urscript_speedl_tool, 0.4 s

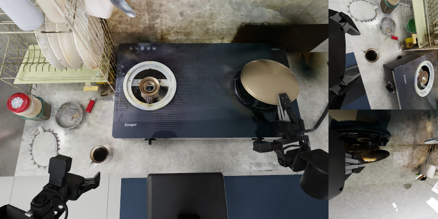R 401 573 205, -21 -27 94, 6 -96 -27, 4. L -282 677 -27, 12 87 49, 97 0 -24, 107. Camera 826, 0 96 28, 100 0 0

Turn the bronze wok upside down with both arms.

speedl(in_tool([-0.001, -0.044, -0.017, 0.42, 0.01, 0.00]), a=5) # right
rq_move(252) # right
speedl(in_tool([0.000, 0.000, 0.000, 0.00, 0.00, 0.00]), a=5) # left
rq_move(0) # left
